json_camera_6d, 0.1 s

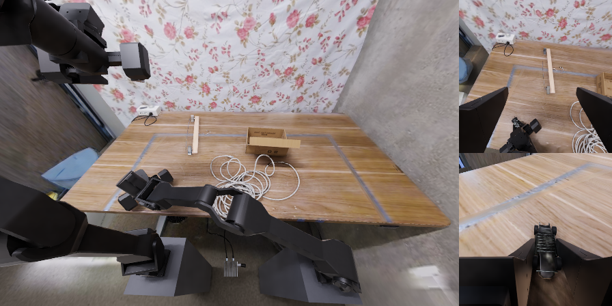R -355 134 608, -58 -6 81, 71 -51 48, 22. L -263 -180 350, -7 -7 100, 99 -9 6, 85. Camera 543, -1 -69 -72
{"right": {"position": [-0.355, 0.134, 0.608], "rotation": [-0.391, -0.857, -0.337, 0.715, -0.513, 0.476], "gripper": 0.022}, "left": {"position": [-0.263, -0.180, 0.350], "rotation": [-0.083, -0.994, -0.072, 0.994, -0.088, 0.064], "gripper": 0.085}}

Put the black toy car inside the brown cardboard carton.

{"right": {"position": [-0.355, 0.127, 0.600], "rotation": [-0.392, -0.856, -0.336, 0.715, -0.513, 0.475], "gripper": 0.000}, "left": {"position": [-0.263, -0.180, 0.350], "rotation": [-0.083, -0.994, -0.072, 0.994, -0.087, 0.064], "gripper": 0.086}}
